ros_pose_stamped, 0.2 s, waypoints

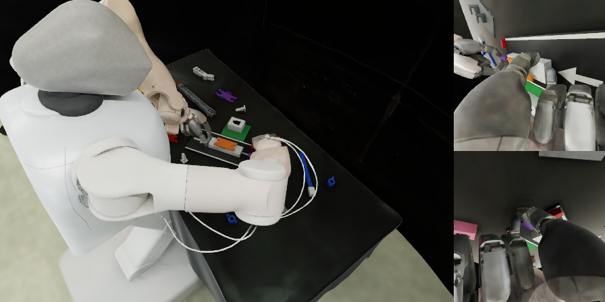R 485 -113 16, 9 9 -99, -75 -65 -13, 1, tips -38 -92 192, -37 -97 190, -22 -78 97, -3 -80 91, 16 -85 80. L 370 53 31, -4 -66 -75, 57 61 -55, 26, tips -43 79 195, -42 114 195, -25 78 97, -3 80 93, 15 86 83. Camera -18 -594 950, 36 49 -79, 80 -61 -1
right_pose: {position: {x: 0.4848, y: -0.1127, z: 0.0162}, orientation: {x: -0.909, y: 0.411, z: -0.020, w: 0.060}}
right_gripper: {position: 0.0013}
right_thumb: {thumb_x: -0.0377, thumb_y: -0.0917, thumb_z: 0.1919}
right_index: {index_x: -0.0370, index_y: -0.0974, index_z: 0.1899}
right_middle: {middle_x: -0.0218, middle_y: -0.0783, middle_z: 0.0973}
right_ring: {ring_x: -0.0026, ring_y: -0.0796, ring_z: 0.0907}
right_little: {little_x: 0.0157, little_y: -0.0855, little_z: 0.0802}
left_pose: {position: {x: 0.3701, y: 0.0531, z: 0.0306}, orientation: {x: 0.287, y: 0.892, z: -0.339, w: 0.089}}
left_gripper: {position: 0.0257}
left_thumb: {thumb_x: -0.0430, thumb_y: 0.0794, thumb_z: 0.1949}
left_index: {index_x: -0.0417, index_y: 0.1135, index_z: 0.1952}
left_middle: {middle_x: -0.0246, middle_y: 0.0784, middle_z: 0.0974}
left_ring: {ring_x: -0.0029, ring_y: 0.0801, ring_z: 0.0934}
left_little: {little_x: 0.0150, little_y: 0.0855, little_z: 0.0829}

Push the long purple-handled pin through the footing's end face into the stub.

right_pose: {position: {x: 0.4822, y: -0.1095, z: 0.0160}, orientation: {x: -0.910, y: 0.411, z: -0.020, w: 0.059}}
right_gripper: {position: 0.0028}
left_pose: {position: {x: 0.3700, y: 0.0528, z: 0.0306}, orientation: {x: 0.287, y: 0.892, z: -0.339, w: 0.089}}
left_gripper: {position: 0.0280}
left_thumb: {thumb_x: -0.0429, thumb_y: 0.0795, thumb_z: 0.1948}
left_index: {index_x: -0.0416, index_y: 0.1131, index_z: 0.1950}
